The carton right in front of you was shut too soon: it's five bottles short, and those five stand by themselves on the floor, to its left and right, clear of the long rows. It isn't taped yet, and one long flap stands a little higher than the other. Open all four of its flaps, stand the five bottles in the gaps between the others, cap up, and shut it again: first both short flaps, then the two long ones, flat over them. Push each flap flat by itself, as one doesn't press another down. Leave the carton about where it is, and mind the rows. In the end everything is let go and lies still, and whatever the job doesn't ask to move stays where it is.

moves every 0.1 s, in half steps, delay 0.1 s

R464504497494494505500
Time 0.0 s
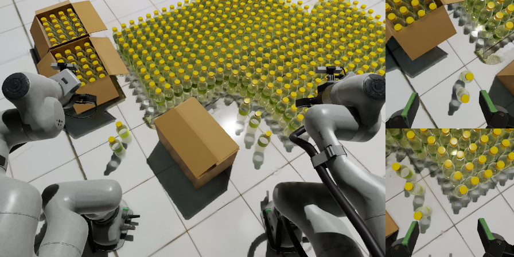C562 R616696383501589545600498501091e605648235 L395692382499587549600500501091e414649233

R428508492489488511500
R375514486478478520500
R339516483472472526500
R319512481467468529500
R313510485463468529500
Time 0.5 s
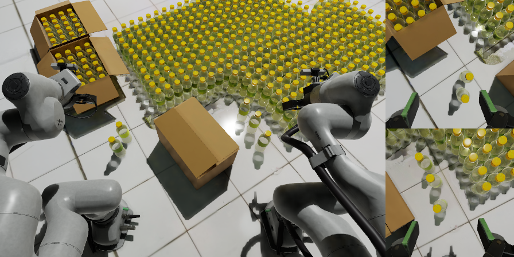C562 R595700380484592536598511515091e611646238 L395692382499587549600500501091e414649233

R312510487461468529500
R312512489461468529500
R314516491459468529500
R314520493459466529500
R316524497462464527500
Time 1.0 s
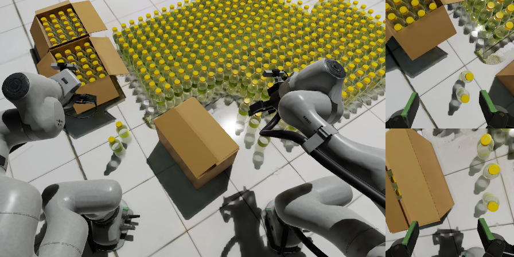C562 R559703375461591511589535530091e620635255 L395692382499587549600500501091e414649233

R317528501464462527500
R317532507463462529500
R316536511465464529500
R318544513465464529500
R320550513467464529500
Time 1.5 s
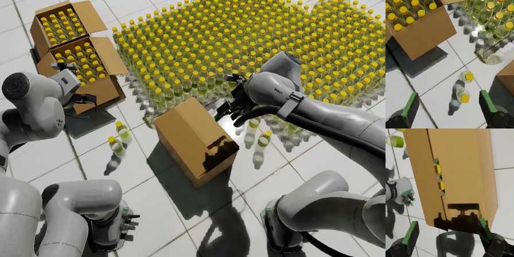C562 R525710371445581481572558538091e614625282 L395692382499587549600500501091e414649233

R347566507470464528500
R373578504472466526500
R411574503476474520500
R440564503482480519500
R465534505489486513500
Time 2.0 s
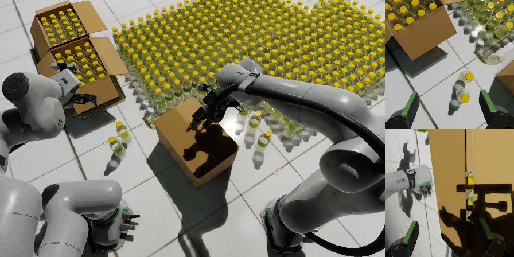C562 R504725369440569458557573538091e599623304 L395692382499587549600500501091e414649233

R479508506495492510500
R487488507497494508500
R490480505497496508500
R492480505498496506500
R492484503498498506500
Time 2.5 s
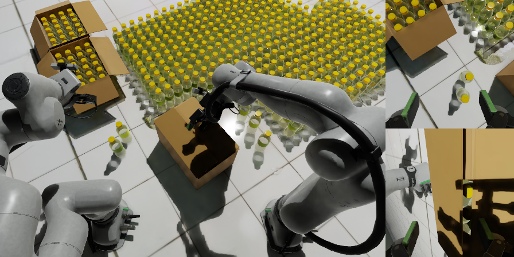C562 R502727369440567456554575539091e594624310 L395692382499587549600500501091e414649233

R492488503498498506500
R494488502498498506500
R494488502498498506500
R494488502498498506500
R494490502498498506500
R494490502498496506500
R494492502
R494492503
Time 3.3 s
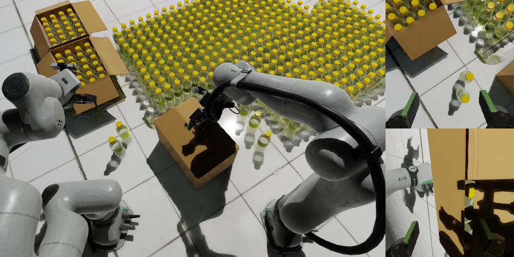C562 R502727369439566455553575538091e594624310 L395692382499587549600500501091e414649233

R494494503
R494494503
R496496504
R496496504
R496496504
R496498504
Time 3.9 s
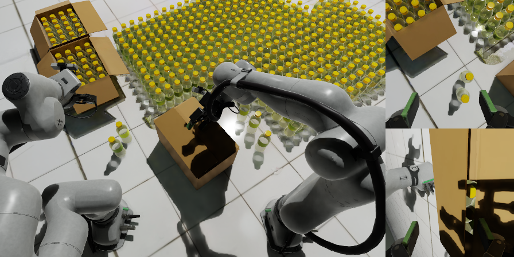C562 R502726369439565455553576539091e594624310 L395692382499587549600500501091e414649233

R496498502
R496498502
R496496502
R496496502
R496496502
R496498502
R496498502
R496498502
R498498502
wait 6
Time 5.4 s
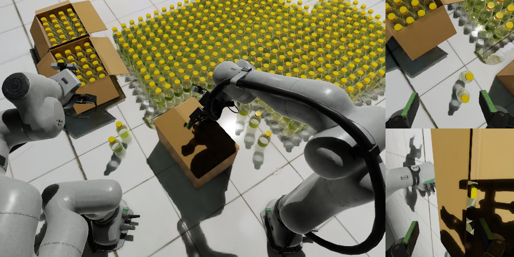C562 R501726369439565454552576539091e594624310 L395692382499587549600500501091e414649233

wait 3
R489502491
R477506484
R470516477
R466530475
R466538477
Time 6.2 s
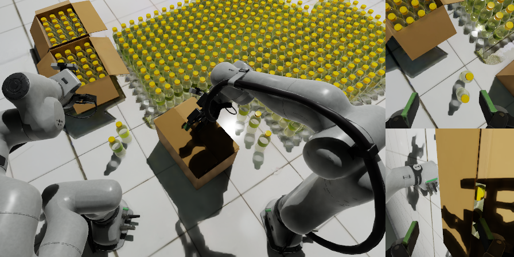C562 R497726366439563452550578538091e592624311 L395692382499587549600500501091e414649233

R470542479504504496500
R477524484504504496500
R487506489506504497500
R487474491509504493500
R485448489513506489500
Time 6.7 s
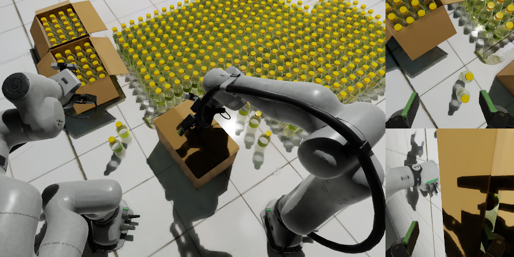C562 R492730363440563452550577539091e591625311 L395692382499587549600500501091e414649233

R478432480515506483500
R474428474518506479500
R457424458522506472500
R444426447527506468500
R423442433531506460500
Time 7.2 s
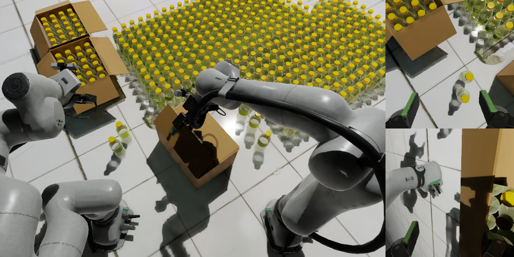C562 R486718359445571456556570544091e593623306 L395692382499587549600500501091e414649233

R410456426536506457500
R400490426538506455500
R392516427540508453500
R395550439542508453500
R396576451542508453500
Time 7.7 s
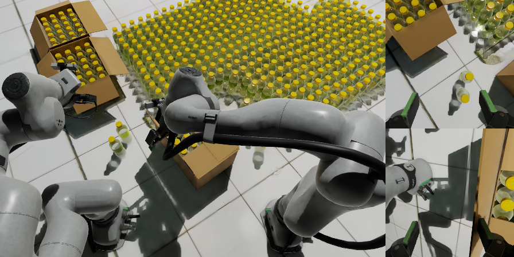C562 R468714340472593475573538557091e588624302 L395692382499587549600500501091e414649233

R410584469537508461500
R423584484533508467500
R463520513522506480500
R499454536513506489500
R551414568519506484500
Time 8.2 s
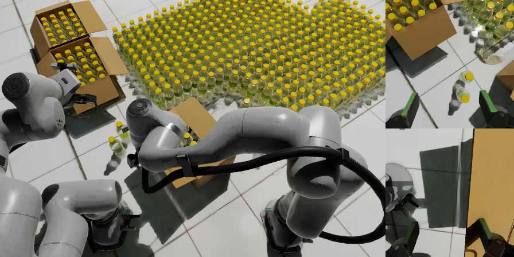C562 R458727334492599490578512561091e575628306 L395692382499587549600500501091e414649233

R593398590528506474500
R624426603539504461500
R640456604546504452500
R644482606551504446500
R642496606553504444500
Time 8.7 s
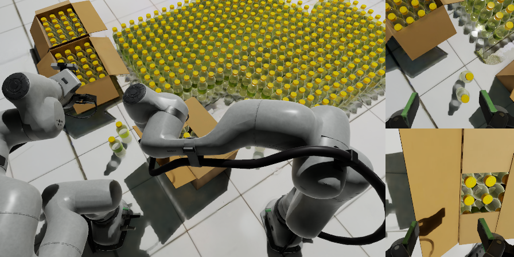C562 R480716353518598510577480561091e577627306 L395692382499587549600500501091e414649233

R636510606553504446500
R632524603553502446500
R609546585546502452500
R589562568544500455500
R557562545535500467500
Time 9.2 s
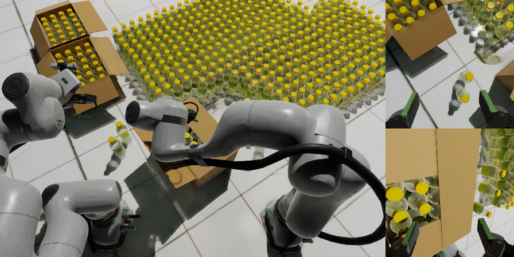C562 R502721370548581533564442550091e575628308 L395692382499587549600500501091e414649233

R536554531530498474500
R515528515523498486500
R503506508519498494500
R498490504514498499500
R496482504512498503500
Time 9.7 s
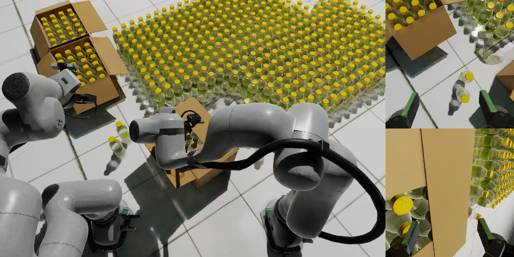C562 R509731374560569541554428543091e569631311 L395692382499587549600500501091e414649233

R496482506512498503500
R496482506512498503500
R496482506510498503500
R496482504510498503500
R496482504510498503500
R496482504510498503500
R496482504510498503500
R496482504510498503500
R496484502510498503500
R498488500506498502500
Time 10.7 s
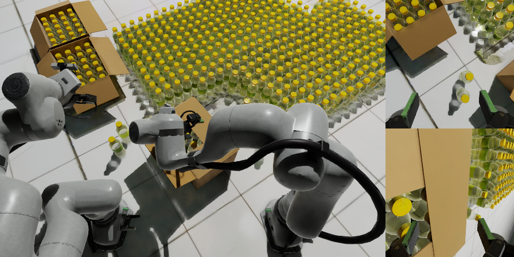C562 R508730375559568543554427541091e569631311 L395692382499587549600500501091e414649233

R500492498
R504496498
R504498498
R504500498
R504500498
R504500498
R504500498
R504500498
R504500498
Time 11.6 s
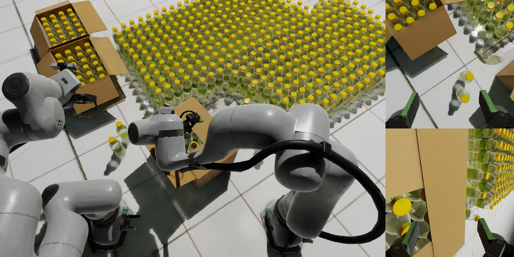C562 R508729375559568545554426541091e569631310 L395692382499587549600500501091e414649233

R504500500
hold
hold
hold
hold
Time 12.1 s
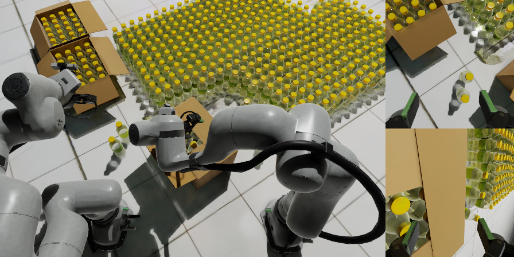C562 R508729375559568545554426540091e570631310 L395692382499587549600500501091e414649233

hold
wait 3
R507512507
R517524515
R526534522
R530540527
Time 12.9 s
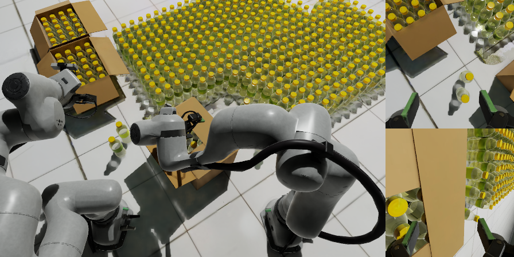C562 R511731376559567545554426540091e570631311 L395692382499587549600500501091e414649233

R530540527
R528540524
R520518520
R515498515
R511456513 L535504493494508496500
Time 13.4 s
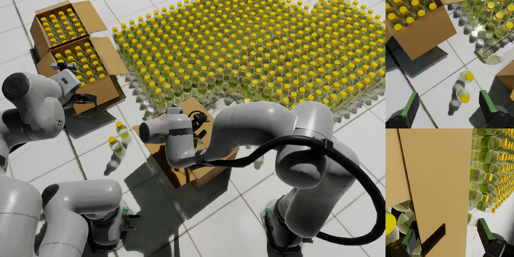C562 R516736380560567544553426540091e571630312 L395692382499587549600500501091e414649233

R509424513 L567510487489516491500
R524400520496498506500 L620516478479528486500
R540388527491498509500 L657516471473538482500
R565394541483500517500 L677514466468542479500
R582408547474500524500 L683512467466544477500
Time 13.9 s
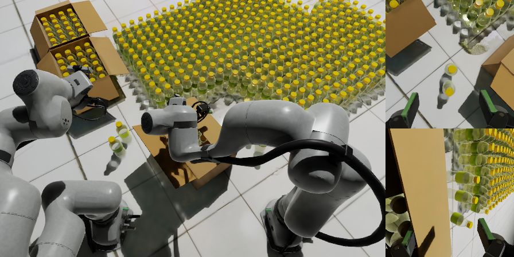C562 R518722385556569546557428540091e579627308 L411695378511591540599493489091e408648234

R600438558467498533500 L683514469464544477500
R607462565465496539500 L683514469464544479500
R613498569462496545500 L683518471464546479500
R611526569460496549500 L683522473464546479500
R597556562460494551500 L681528475464546479500
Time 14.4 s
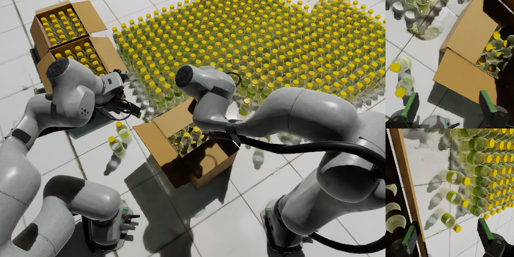C562 R538712398541586531570449549091e595623302 L445700371532594515591475466091e397640245

R584576557462494553500 L678534479464546479500
R559584543466494547500 L678540481464548479500
R539584533470494542500 L680544485464548479500
R512522523480494528500 L680546489464546479500
R495462518489496517500 L679548493464546479500
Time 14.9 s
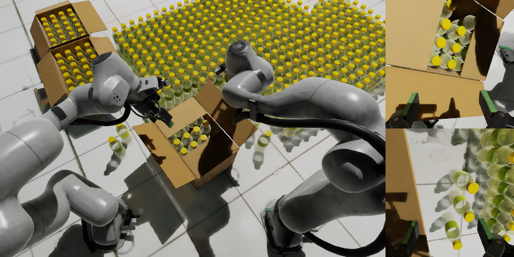C562 R556725408514599509580484558091e602622302 L480709364545587481572452449091e399627272

R501418532495498512500 L675554492466546479500
R519398542495500510500 L671562490466546479500
R551424562491504511488 L641574488468542479500
R572458576489506513488 L614582483469538481500
R568520572487508513482 L575574486475532484500
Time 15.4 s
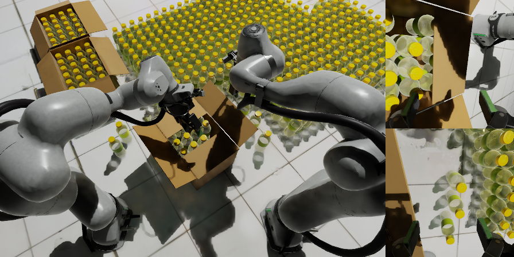C562 R562712415508599509582488556079e603622303 L508723359546575453551434445091e414623299

R551570564487508513492 L551560488481524486500
R520600546489508511487 L531528494489516489500
R497612538491506511495 L520504498495510492500
R486598527493504509492 L514486497497506494500
R486578521495504510500 L512480497498504494500
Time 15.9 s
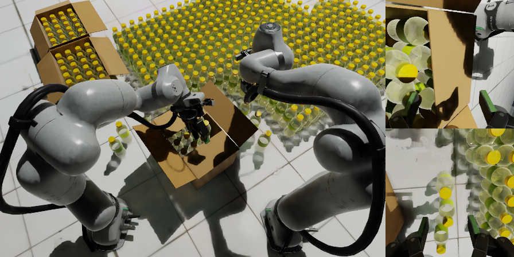C562 R570725421504600502586495551065e601623310 L513732358544569443544428446091e424625312

R488544519499502508500 L510482497498504494500
R491520517501500508500 L508484495498502494500
R493504515502498506500 L508486495
R493500515502498506500 L506486495
R493500515502498506500 L506488495
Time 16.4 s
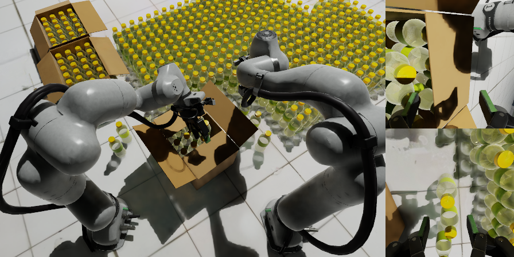C562 R570733421503600500587497549062e598624314 L514732358544569443543428446091e425625312

R493500515502498506500 L506488495
R493500513502498506500 L506488495
R493500513502498506500 L506488495
R493500513502498506500 L506488495
R493500513502498506500 L504488496
R493500513502498506500 L502490496
R495500512 L502494498
R495502510 L500494498
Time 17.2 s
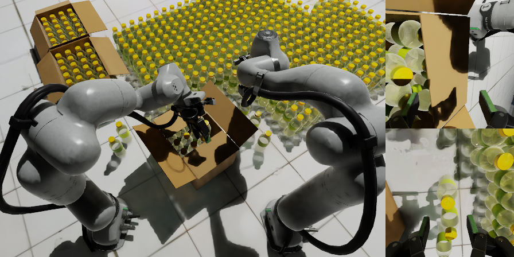C562 R569732422501600501587498549062e598624314 L515731358545568442541427446091e425625312

R495502508 L500496500
R496502506 L500496500
R496502506 L500496500
R496502506 L500496500
R496502506 L500496500
R496500504 L500496500
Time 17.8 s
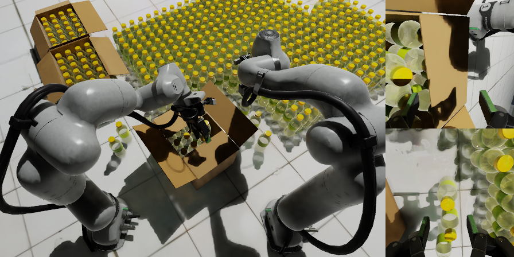C562 R569733423500600501587499550062e598624314 L515731358545568442541427446091e425625312

R496500504
hold
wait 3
L505508490
L511518483
L516530473
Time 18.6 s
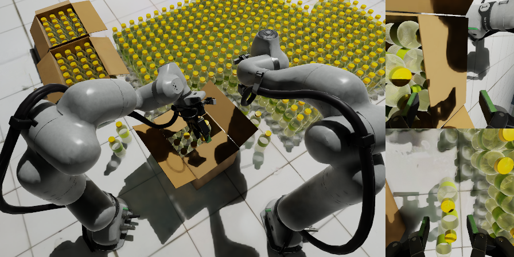C562 R569733423501600501587499550062e598625315 L515730357545567442540426446091e425625312

L521542468
L523550470
L522554472
L518534479
L513514485
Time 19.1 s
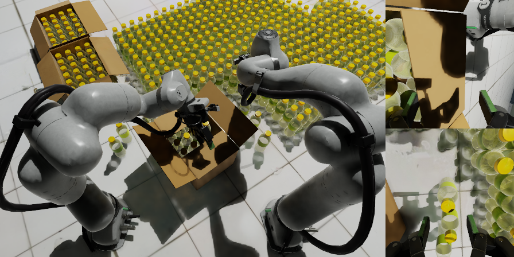C562 R569733423501600501587499550062e598625315 L519735351545567440540425447091e426625311

L513476489
L513442489
L524414474507498507500
L531396460511498511500
L541402437520498520500
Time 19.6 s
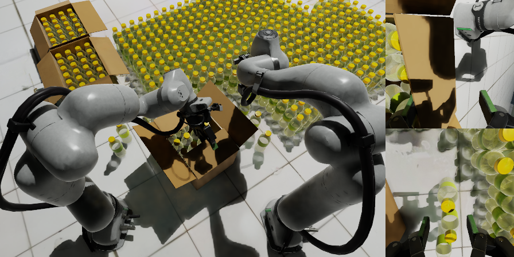C562 R568733423501600501587499550062e598625315 L523725349546568442539426445091e423624307

L547414422526498526500
L560442409536498531500
L570466403541496534500
L578502400547494536500
L582528400549494538500
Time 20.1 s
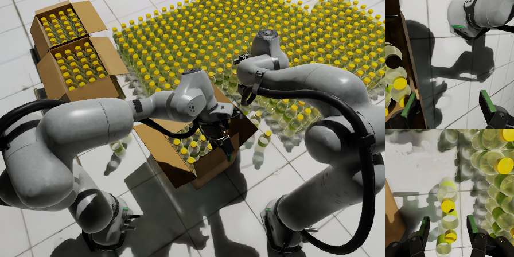C562 R568733423501600501587499550062e598625315 L534712330532584456549446431091e419623296

L579558412551494536500
L578578424551494536500
L569588447544494532500
L563590465538494527500
L538530505523496516500
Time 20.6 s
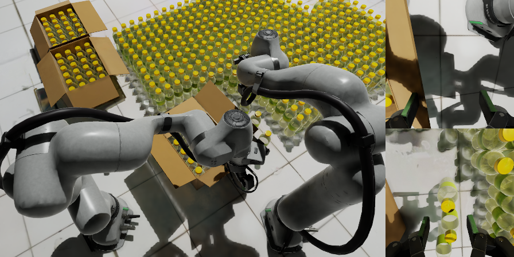C562 R569733423501600501587499550062e598625315 L543722314511598484558480421091e424623294

L513468535511496507500
L475430582515496507500
L438416615525496512500
L411440635534498521500
L396468642540500525500
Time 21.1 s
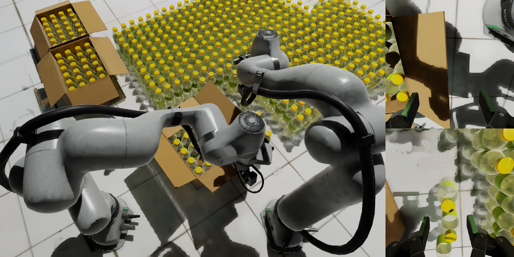C562 R569733423501600501587499550062e598625315 L539716326501600497560497420091e427624296

L392492644542500530500
L392506644544500532500
L390514643544500532500
L390514641546500532500
L388512639546498532500
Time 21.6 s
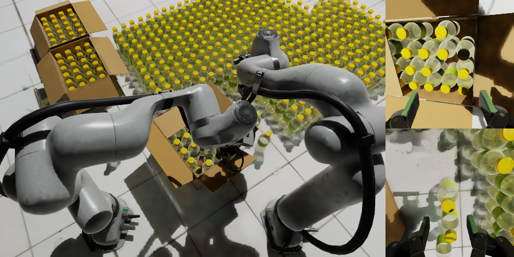C562 R569733423501600501587499550062e598625315 L519716353481595523557530423091e424623295

L388508639546498530500
L390516635546500530500
L393524632546500530500
L413548607540500525500
L435568587536502521500
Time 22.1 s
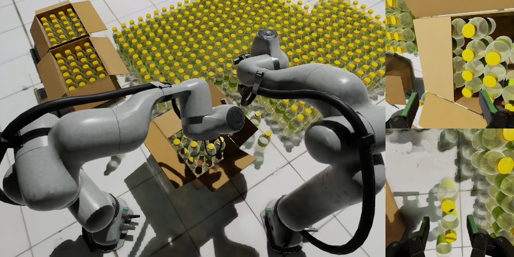C562 R569733423501600501587499550062e598625315 L497718379462579547547561436091e424623298

L463576559529502516500
L485576541523504512500
L502554524514504505500
L511532515508504499500
L515514509506504497500
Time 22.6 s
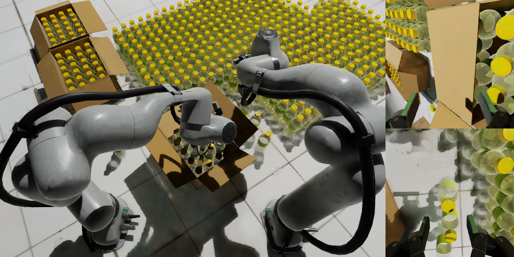C562 R569733423501600501587499550062e598625315 L490728386454569555541572444091e428624302

L515504507506506495500
L515502507504506496500
L516504505504506496500
L516504505504504496500
L514504505504504496500
L514504505504504496500
L514504505504504496500
L514504505504504496500
L514504505504504496500
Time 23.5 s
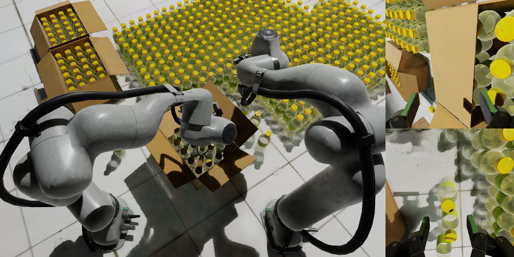C562 R569733423501600501587499550062e598625315 L490729387454569556541573445091e428624303

L514504505502504496500
L508506505
L504506502
L502506502
L500506502
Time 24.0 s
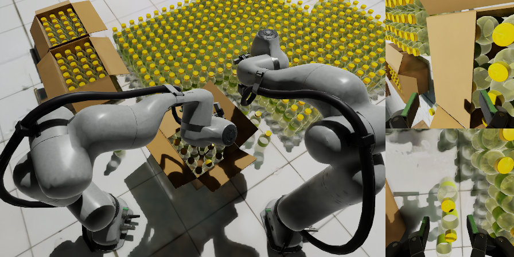C562 R569733423501600501587499550062e598625315 L492729387456569558541573445091e428624303

L500506502
L500506502
L500506502
L502506500
L500506500
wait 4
L495510508
L491520513
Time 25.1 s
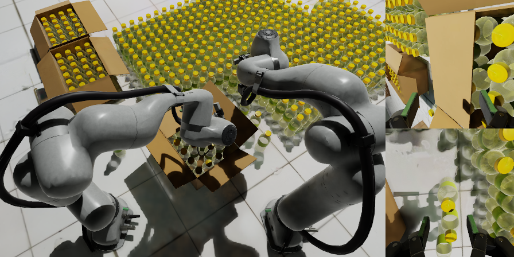C562 R569733423501600501587499550062e598625315 L492729387456569558541573445091e429625303

L482530523
L478536528
L475538530
L475538530
L482516525
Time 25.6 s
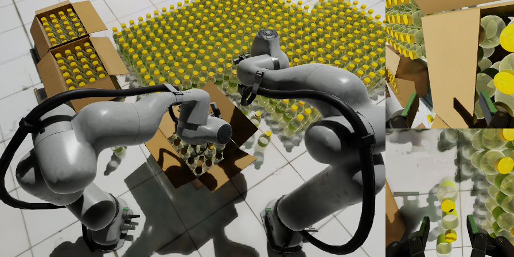C562 R569733423501600501587499550062e598625315 L488736392456569558541573445091e429625305

L486496519
L489454517
L488422519
L479394530496502496500
L467378537489502493500
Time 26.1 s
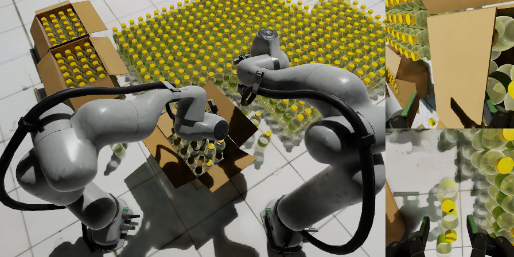C562 R569733423501600501587499550062e598625315 L487733395456569558542573446091e428625305

L449382554479500488500
L438394567471500482500
L427422584464502475500
L420448596458502470500
L417484602454504468500
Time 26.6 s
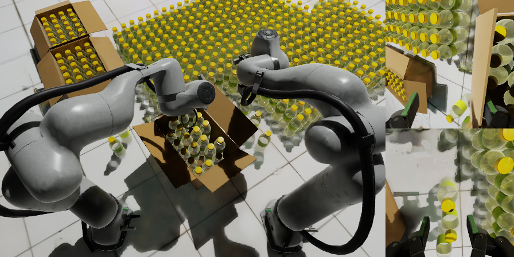C562 R569733423501600501587499550062e598625315 L477715408463579548549561438091e420623299

L419512608451504466500
L433546601451504464500
L446572596449506464500
L467584580454506468500
L485586565460506471500
